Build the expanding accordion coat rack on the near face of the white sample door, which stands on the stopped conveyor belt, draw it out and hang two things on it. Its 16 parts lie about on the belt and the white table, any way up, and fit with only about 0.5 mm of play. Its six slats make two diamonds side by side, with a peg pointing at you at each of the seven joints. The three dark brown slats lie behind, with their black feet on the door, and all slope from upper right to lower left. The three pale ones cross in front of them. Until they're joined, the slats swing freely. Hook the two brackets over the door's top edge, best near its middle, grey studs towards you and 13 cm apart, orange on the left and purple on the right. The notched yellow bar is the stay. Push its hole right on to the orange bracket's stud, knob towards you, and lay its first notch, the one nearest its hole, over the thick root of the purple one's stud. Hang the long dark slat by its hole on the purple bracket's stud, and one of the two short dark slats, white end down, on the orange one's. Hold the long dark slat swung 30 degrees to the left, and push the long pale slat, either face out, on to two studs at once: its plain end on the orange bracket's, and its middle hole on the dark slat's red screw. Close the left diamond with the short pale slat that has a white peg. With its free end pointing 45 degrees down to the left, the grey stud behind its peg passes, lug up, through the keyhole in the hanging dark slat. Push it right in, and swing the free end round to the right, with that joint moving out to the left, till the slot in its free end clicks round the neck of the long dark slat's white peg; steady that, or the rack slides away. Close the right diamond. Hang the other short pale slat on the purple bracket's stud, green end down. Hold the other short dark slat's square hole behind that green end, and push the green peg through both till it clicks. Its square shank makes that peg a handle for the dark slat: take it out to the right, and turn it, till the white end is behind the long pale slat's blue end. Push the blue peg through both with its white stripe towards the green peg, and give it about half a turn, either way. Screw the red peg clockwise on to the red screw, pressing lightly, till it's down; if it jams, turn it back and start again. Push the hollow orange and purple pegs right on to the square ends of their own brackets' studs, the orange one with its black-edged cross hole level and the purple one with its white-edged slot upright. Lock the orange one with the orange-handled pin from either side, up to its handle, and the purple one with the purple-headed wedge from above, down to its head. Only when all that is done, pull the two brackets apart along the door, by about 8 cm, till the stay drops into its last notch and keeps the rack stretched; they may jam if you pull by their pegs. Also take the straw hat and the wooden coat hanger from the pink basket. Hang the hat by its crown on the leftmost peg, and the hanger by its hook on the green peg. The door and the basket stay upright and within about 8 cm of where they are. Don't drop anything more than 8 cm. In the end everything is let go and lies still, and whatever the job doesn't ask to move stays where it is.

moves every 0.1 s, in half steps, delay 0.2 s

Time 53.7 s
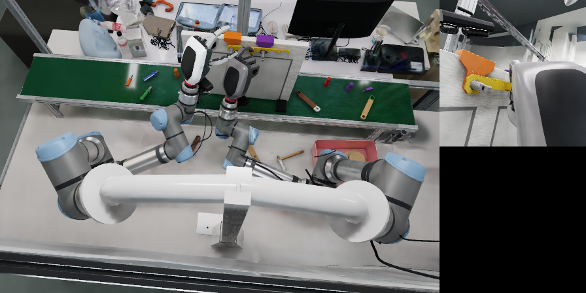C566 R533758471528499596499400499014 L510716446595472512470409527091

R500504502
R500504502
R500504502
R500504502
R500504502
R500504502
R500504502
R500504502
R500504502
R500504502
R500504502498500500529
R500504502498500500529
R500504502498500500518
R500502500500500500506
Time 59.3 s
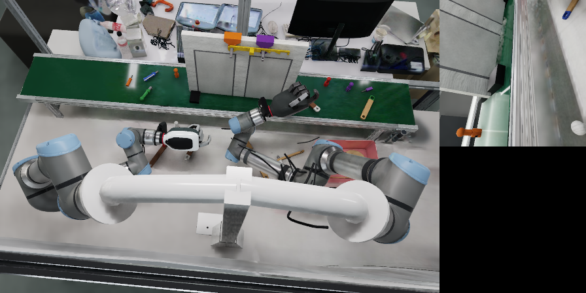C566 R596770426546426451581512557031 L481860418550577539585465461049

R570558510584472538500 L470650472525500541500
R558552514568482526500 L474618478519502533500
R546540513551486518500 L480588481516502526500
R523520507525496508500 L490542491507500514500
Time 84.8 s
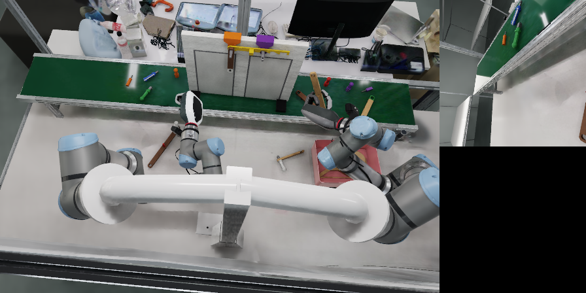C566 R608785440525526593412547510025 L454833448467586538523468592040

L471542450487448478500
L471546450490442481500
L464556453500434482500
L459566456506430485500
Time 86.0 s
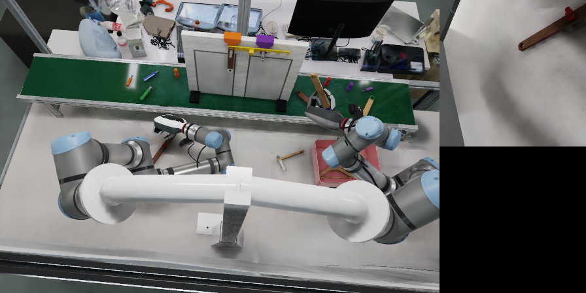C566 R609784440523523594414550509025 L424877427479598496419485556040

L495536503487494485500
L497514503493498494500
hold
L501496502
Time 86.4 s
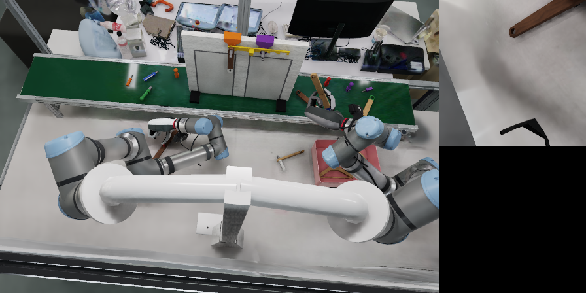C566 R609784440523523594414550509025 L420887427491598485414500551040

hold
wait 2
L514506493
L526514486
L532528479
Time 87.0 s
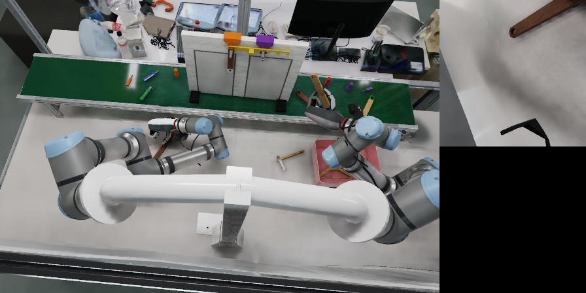C566 R609784440523523594414550509025 L421887427491598485414500551040

L525536479
L513542487
L506542493
L503536497
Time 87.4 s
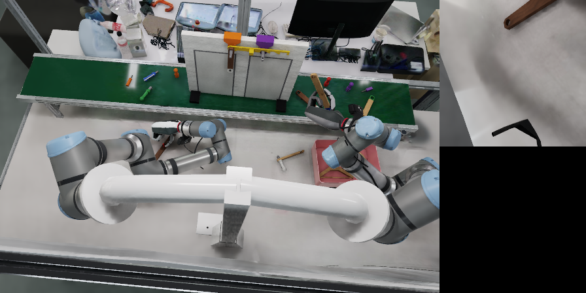C566 R609784440523523594414550509025 L425892425490598485414500551040

L503528495
L503516495
L501508496
L503504497
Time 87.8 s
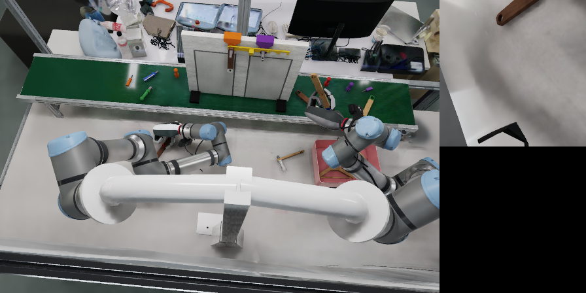C566 R609784440523523594414550509025 L425897424490598485414500551040

L503504497
L503504497
L501504496
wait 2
L500502500500500498495
L500504500500500498495
L500506500500500500493
L498506500500500500493
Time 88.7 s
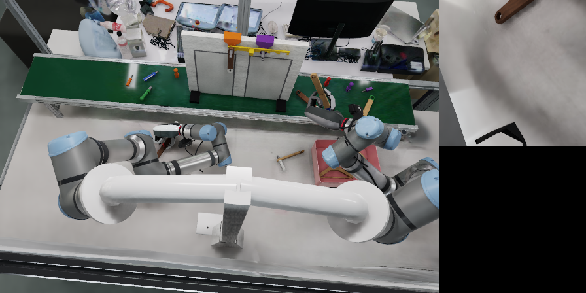C566 R609784440523523594414550509025 L426897424492598485414501551036

L500506500500500500493
L502504500500500500493
L500506500500500502493
L502504500500500500494
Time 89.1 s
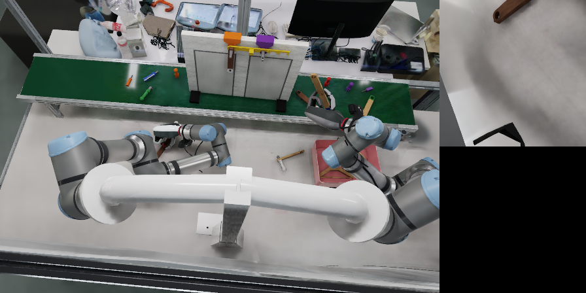C566 R609784440523523594414550509025 L425899424491598485414500551020

L502504500500500500495
L501500502500500500495
L500500502500500500495
L500500502500500500495
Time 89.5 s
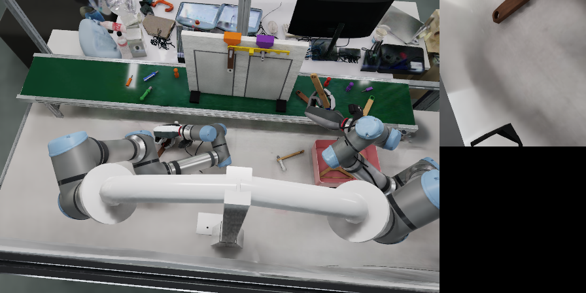C566 R609784440523523594414550509025 L425899424491598485414500551013

L500500502500500500495
L498500500500500500507
L498492500500500500490
L500484502500500500492
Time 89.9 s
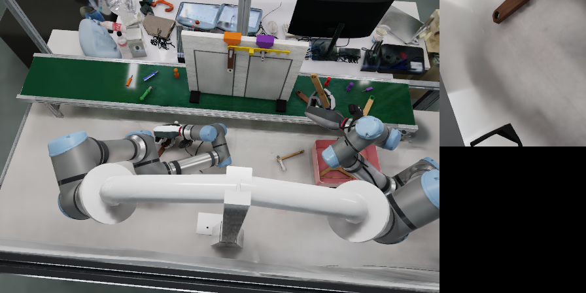C566 R609784440523523594414550509025 L426899424491598484414500551013

L498466501
L498454501
L496456501
L496466501
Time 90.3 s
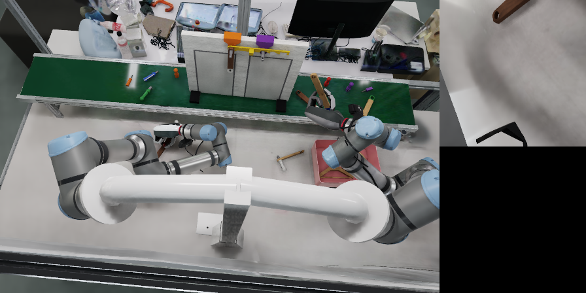C566 R609784440523523594414550509025 L426895424491598484414500551013

L495482503
L495490503
L497496503
L497496503
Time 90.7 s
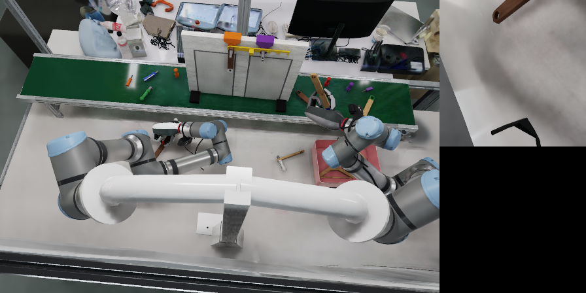C566 R609784440523523594414550509025 L426891424491598484414501551013

L498496501
L498496501
hold
hold
hold
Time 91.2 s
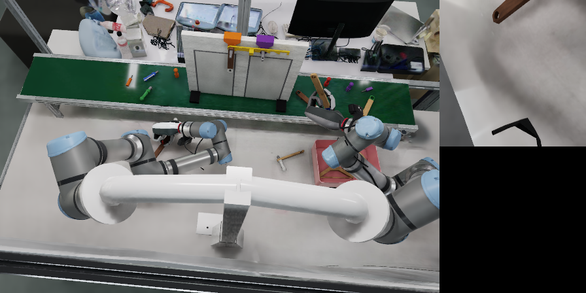C566 R609784440523523594414550509025 L426891424491598484414500551013

L501488496
L503476495502500500492
L515448471512506511492
L526428451520512521492
L549400450527524527492
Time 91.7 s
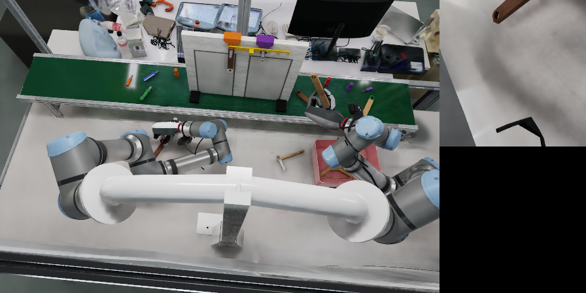C566 R609784440523523594414550509025 L426886423489599486414498551013

L561386467529532525492
L572374500527544515492
L573376521521550505492
L566382550512562491492
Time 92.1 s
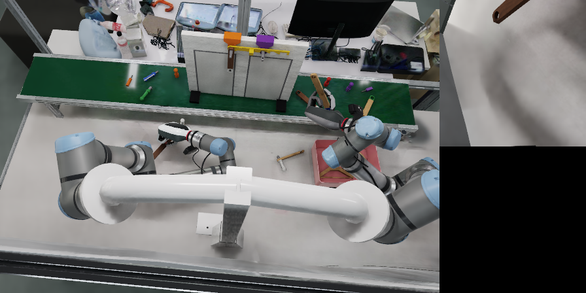C566 R609784440523523594414550509025 L436866416473596507427475564013

L558390561506570485492
L542412567504576482492
L532432567503576486492
L524458563508570494492
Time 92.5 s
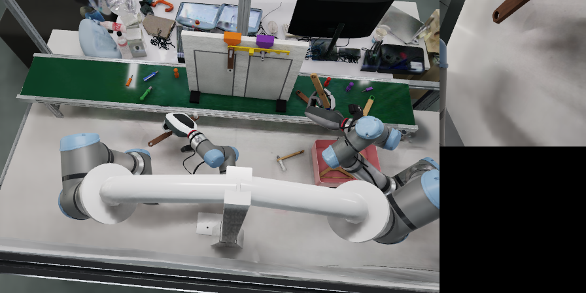C566 R609784440523523594414550509025 L446846427488597522457475587013

L527468560512564501492
L532478555519554507492
L537480552522550509492
L545484545525542514492
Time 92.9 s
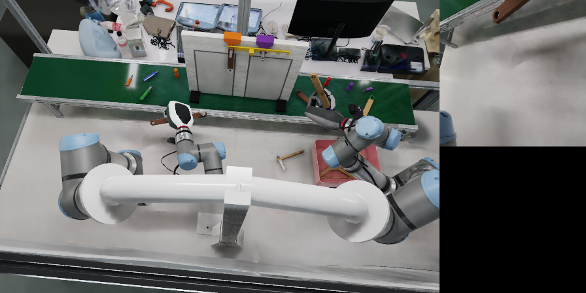C566 R609784440523523594414550509025 L451839438500595531495469595013

L548484540526536519492
L556484532528530521492
L562484527530528521492
L565482519531522524492
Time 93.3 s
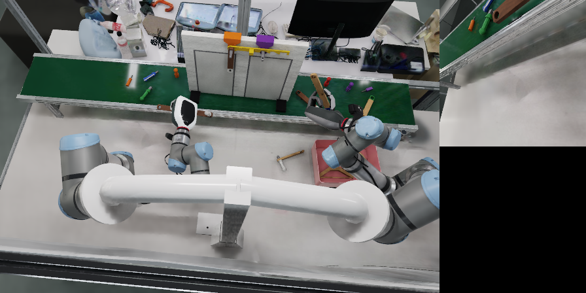C566 R609784440523523594414550509025 L460836446500589546521455587013

L565480513533518526492
L567478503532514530492
L566476497532512530492
L566474489533508534492
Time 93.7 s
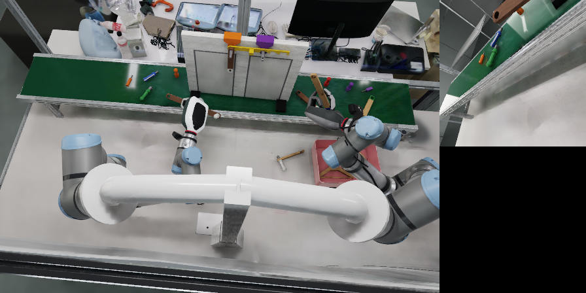C566 R609784440523523594414550509025 L471832450493577563539444573013

L563472484535506535492
L564468474538504540492
L563462469541504543492
L567450460548502548492
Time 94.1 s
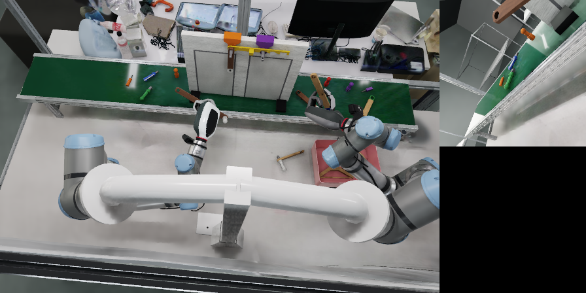C566 R609784440523523594414550509025 L482826448481559579555440558013

L572440457555500554492
L591424455561504557492
L604416461562508558492
L623416475555518554492
